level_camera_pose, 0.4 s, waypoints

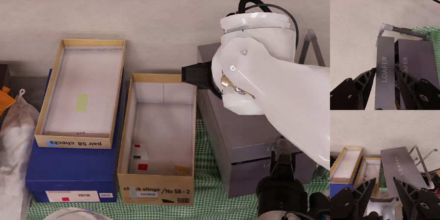R 96 615 485, 0 83 56, 100 0 0, 48. L 203 752 441, 19 24 95, 7 97 -25, 45. Camera 908, 0 82 58, 100 0 0
R524654371500583556600500500048 L551688360519524595507597475045

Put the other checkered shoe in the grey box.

L551690360519524595507597475000
